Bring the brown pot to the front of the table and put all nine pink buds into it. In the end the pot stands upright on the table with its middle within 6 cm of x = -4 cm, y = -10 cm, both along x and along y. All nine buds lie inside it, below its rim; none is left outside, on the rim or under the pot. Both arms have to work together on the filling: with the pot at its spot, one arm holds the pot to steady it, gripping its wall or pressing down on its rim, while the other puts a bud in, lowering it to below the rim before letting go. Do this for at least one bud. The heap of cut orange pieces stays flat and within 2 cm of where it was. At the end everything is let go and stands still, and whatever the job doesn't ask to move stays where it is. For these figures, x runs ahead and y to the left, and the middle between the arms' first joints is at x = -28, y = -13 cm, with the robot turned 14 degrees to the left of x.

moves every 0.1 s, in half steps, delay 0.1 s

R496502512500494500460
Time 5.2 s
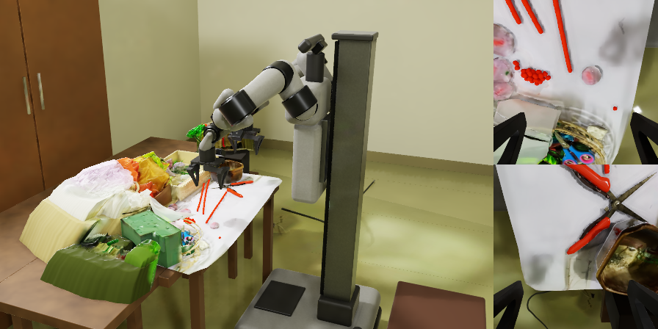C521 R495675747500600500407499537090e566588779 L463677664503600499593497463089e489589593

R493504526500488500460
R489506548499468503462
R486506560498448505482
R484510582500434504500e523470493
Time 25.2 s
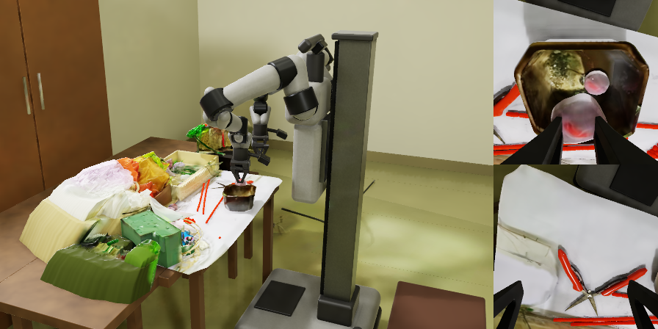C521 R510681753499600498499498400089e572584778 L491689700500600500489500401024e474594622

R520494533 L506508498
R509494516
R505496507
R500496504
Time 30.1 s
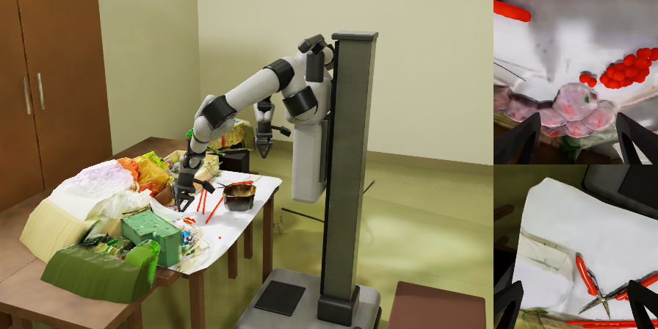C521 R514680758500600500499500400089e575581777 L435703674477597493527500404064e476598614

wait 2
L498510501500500500492
L494518500500502500492
L493530499500500500495
L493536499
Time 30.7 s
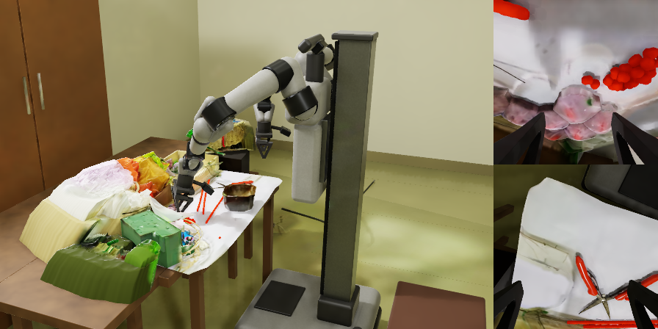C521 R514680758500600500499500400089e575581777 L433706674476597494526500403056e475600615

L496530500
L498520501
L496508502500500500460
L496504502500500500460
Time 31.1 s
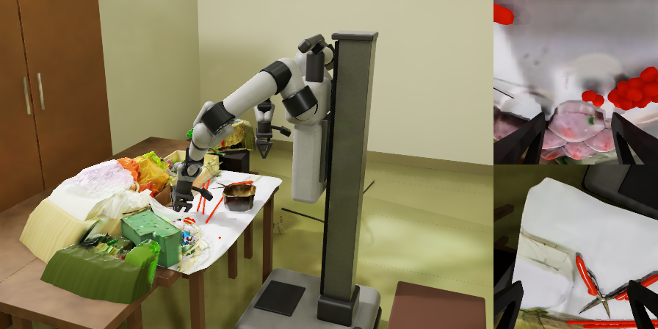C521 R514680758500600500499500400089e575581777 L433711674476597493527500404043e475603616

L498502501500500500467
L500500500500500500482
L500500500500500500482
L500500500500500500482
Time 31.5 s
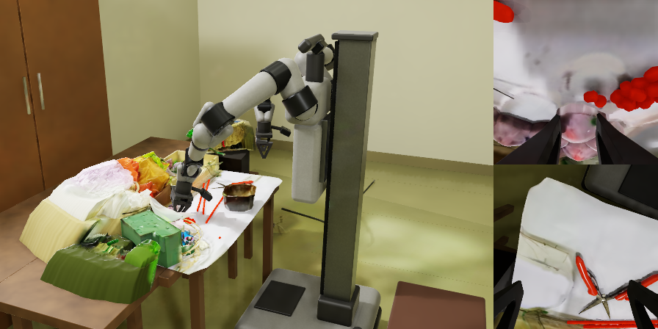C521 R514680758500600500499500400089e575581777 L433711674476597493527500404028e475602616

L500482500
L500462500
L523428510500508494490
L538400513496512491490
L576406532499520487490
L609430544500526483490
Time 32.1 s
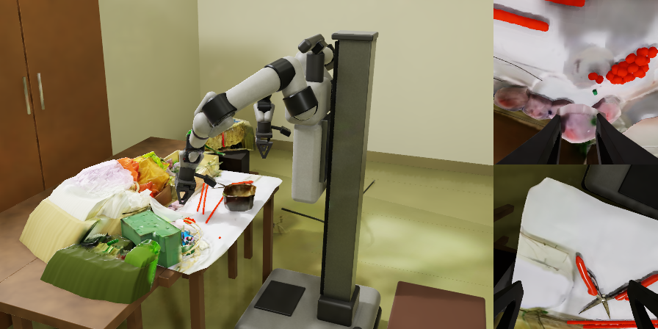C521 R514680758500600500499500400089e575581777 L440694680481598496518500402027e476594614

L635458551498528479490
L640474553499526481490
L636484553500522483490
L633486560500522485490
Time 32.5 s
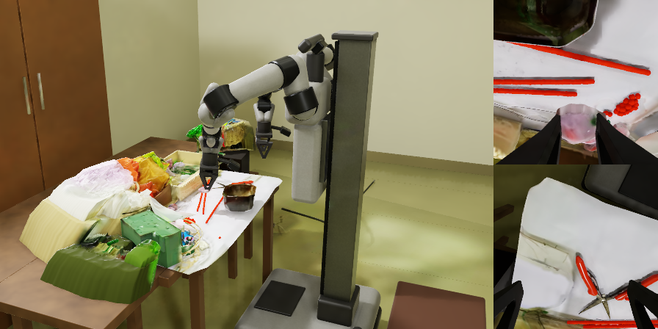C521 R514680758500600500499500400089e575581777 L467688691494600499499499400027e477590615

L609498546499518487490
L593510538500514489490
L555518519500506494490
L539524506
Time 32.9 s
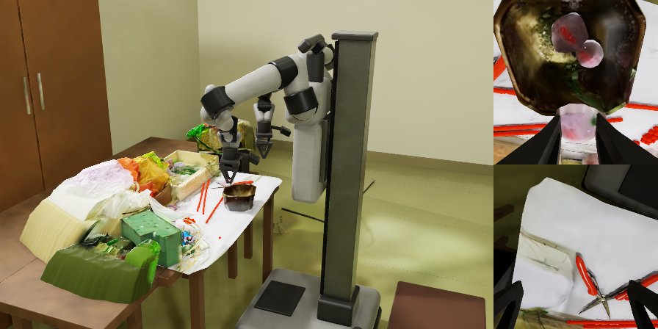C521 R514680758500600500499500400089e575581777 L481688699499600501490501400027e475592619

L516516498
L509508496
L505502496
L505502496
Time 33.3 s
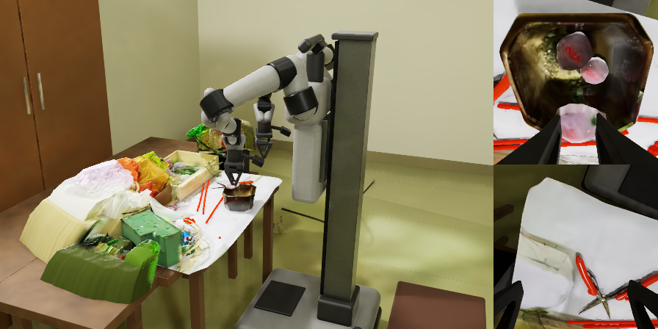C521 R514680758500600500499500400089e575581777 L485690700500600500489500401027e474594621

L505502496
L505502496
L503502497
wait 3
L500518500
L503536501
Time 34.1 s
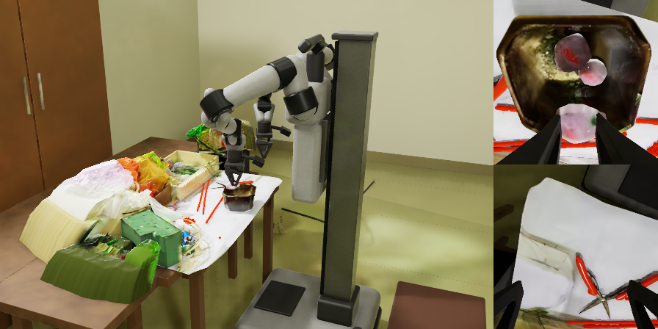C521 R514680758500600500499500400089e575581777 L485691699500600500489500401027e474595621

L504556500
L503566501
L503552501500500500519
L505536502500500500519
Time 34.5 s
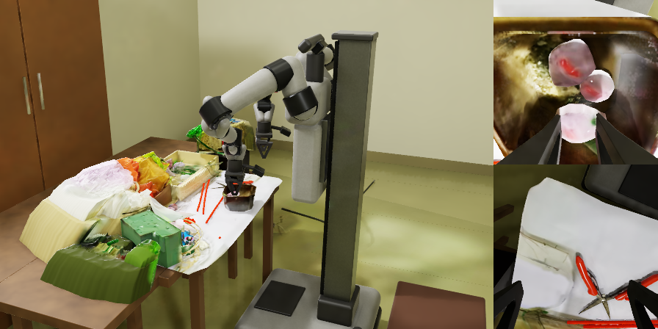C521 R514680758500600500499500400089e575581777 L485702699500600499489499401029e473601624

L502514506502500499516
L499506503
hold
hold
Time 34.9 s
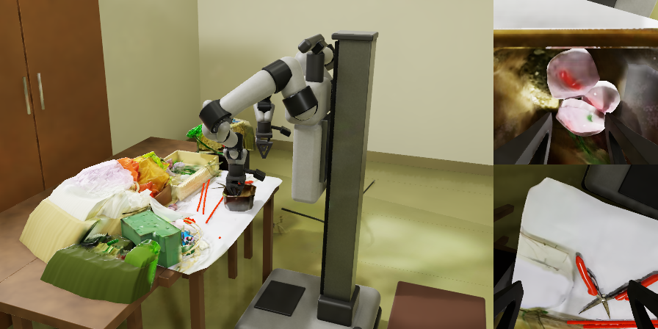C521 R514680758500600500499500400089e575581777 L486704699500600500489500401045e473602624

hold
L497486499
L497470499
L497442499
L494420500
L464426485500498511514
L441446466499496518514
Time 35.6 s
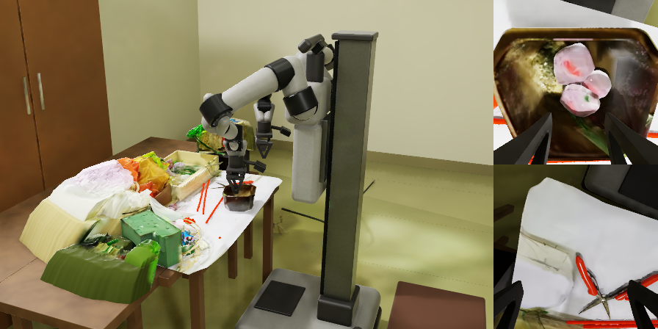C521 R514680758500600500499500400089e575581777 L485692699499600501490501401050e474596620

L407472441499494524508
L391490430500496526500
L385506419500494526500
L381512419500492526500
